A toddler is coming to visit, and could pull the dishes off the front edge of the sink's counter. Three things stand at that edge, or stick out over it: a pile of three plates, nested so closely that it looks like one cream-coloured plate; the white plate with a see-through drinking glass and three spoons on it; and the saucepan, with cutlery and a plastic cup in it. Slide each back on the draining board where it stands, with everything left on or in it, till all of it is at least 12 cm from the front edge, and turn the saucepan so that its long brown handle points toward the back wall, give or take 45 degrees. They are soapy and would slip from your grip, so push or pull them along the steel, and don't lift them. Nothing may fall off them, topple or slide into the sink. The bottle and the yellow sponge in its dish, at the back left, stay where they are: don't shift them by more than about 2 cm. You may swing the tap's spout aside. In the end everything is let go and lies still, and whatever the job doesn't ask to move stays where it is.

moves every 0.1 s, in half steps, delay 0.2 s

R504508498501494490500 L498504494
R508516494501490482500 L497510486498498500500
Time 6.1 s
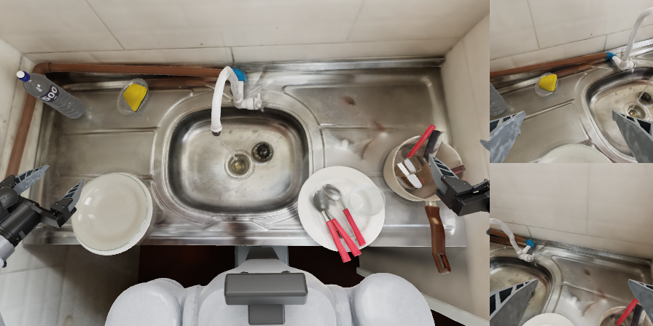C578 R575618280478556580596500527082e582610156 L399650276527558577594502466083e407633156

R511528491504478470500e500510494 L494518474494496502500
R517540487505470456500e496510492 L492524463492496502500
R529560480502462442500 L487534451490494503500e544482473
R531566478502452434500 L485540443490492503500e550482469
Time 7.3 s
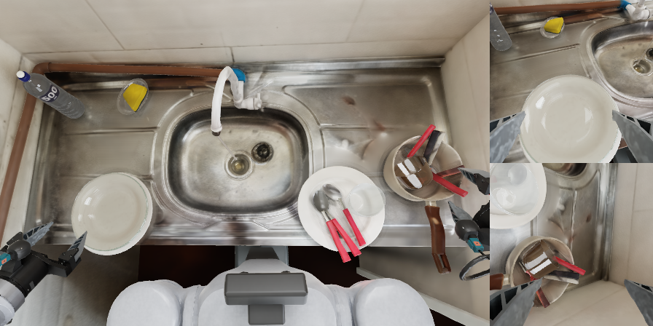C578 R595654268491576564476436573075e588627154 L391672245515575564597501477083e431628144

R529570480493430445495 L492554441490492499500
R529570480493428447500 L493558445490494499500
R529564488495432452500 L497560454492496500500
R513540489495456476500 L499536476
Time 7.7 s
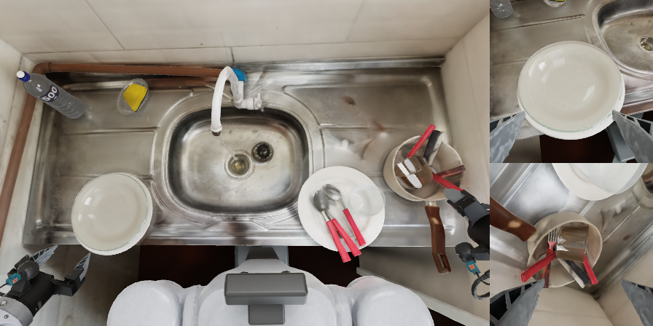C578 R603669263496583555420464548069e590635154 L388683233511580559598500482083e438628143

R524564465484438461500e453366489 L499536480
R529580454479426453500e470404500 L497544476498500500500
R527590448475418450500e482428507 L499546476
R521584447475424456495e485426511 L501532484
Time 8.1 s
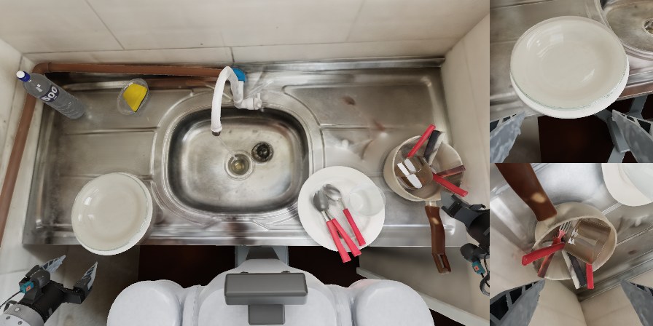C578 R607673265498582557407477530069e587627154 L388692227511582557598500482083e440629142

R513578447474432464495e485420517 L501522488498498500500
R507560452477452477500e489438515 L498510494
R500536464483476489500e493464510 L500504498
R501512486494496500500
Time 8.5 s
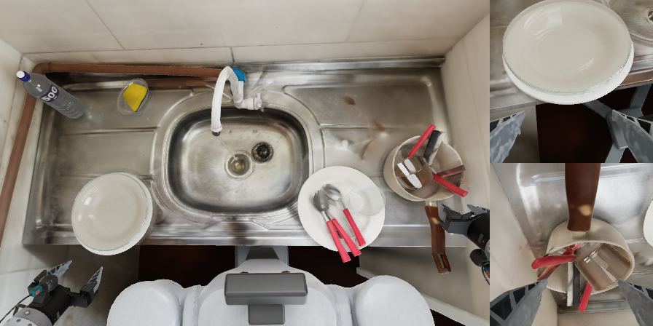C578 R610682262498586551400497501064e586619155 L388697225510582556598500482083e441630142

hold
hold
hold
hold
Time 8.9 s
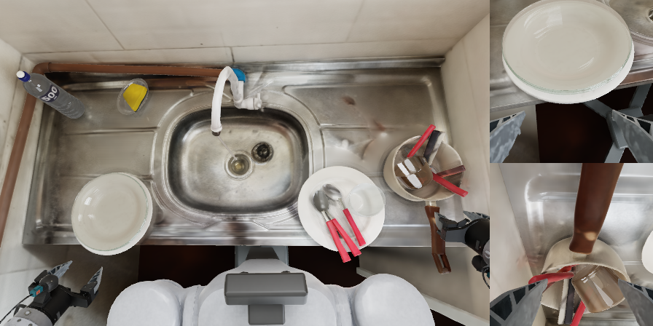C578 R610685258497588547400499495064e586615156 L388697225510582556598500483083e440630142

R500516504 L500520504496500502500
R497532510496500500500 L500538508492500502500
R491554519494500500500e534470538 L505558516488502501500
R486570527494500502500e545466551 L505574520484502501500
R486572527490500501500 L510560531486502499500
R485558541494498502500 L512542537490502499500
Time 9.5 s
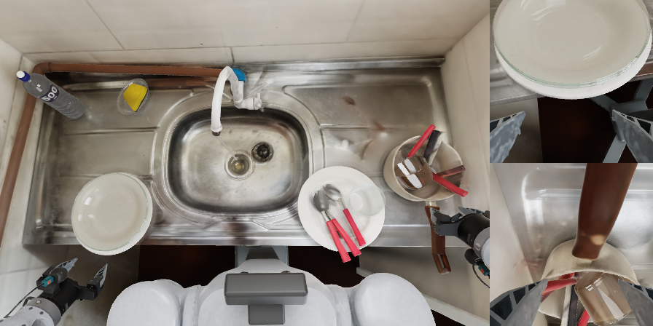C578 R611692262499589546400501496064e590613160 L387707226508587549599501483083e436631142

R487530553 L511520543
R490510560e550494563 L509508545
R494500566e544488567 L507504553
R496504558 L504504560
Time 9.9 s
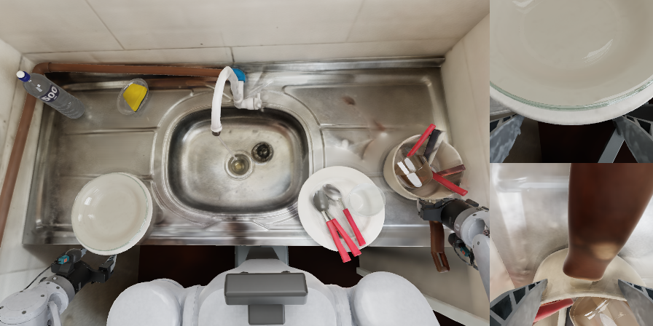C578 R609701270499591542400500497064e601614170 L389714233507590543599500483083e427634145

R494504560 L506500568
R494502564 L506498568
R494500564e532506562 L506500568
R494500564e528502564 L506504568
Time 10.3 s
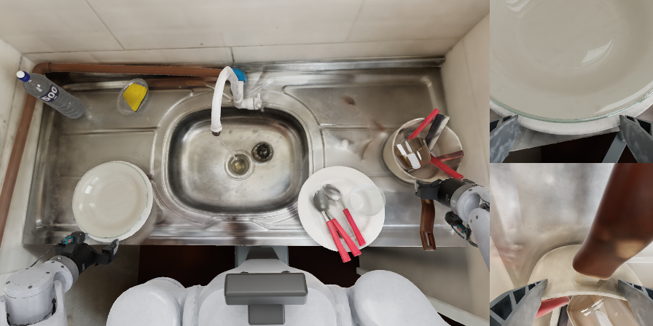C578 R609702282499591542400501496064e609615182 L389716244507590543599500484083e418639149

R494504560 L504504566
R494504560 L504502566e447508541
R492502564 L504498566e447500543
R492500564e520526559 L504498562
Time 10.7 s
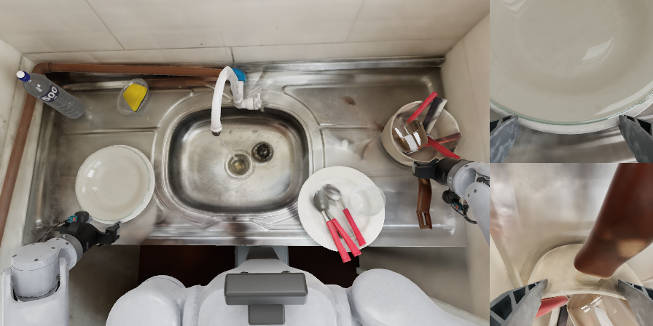C578 R609702295499591542400501496064e615618195 L389717258508590544599500484083e407644157

R492500564e516526559 L504498564
R494504560 L504494568
R493504554 L504494562e459490548
R491502548 L505494554e463478546
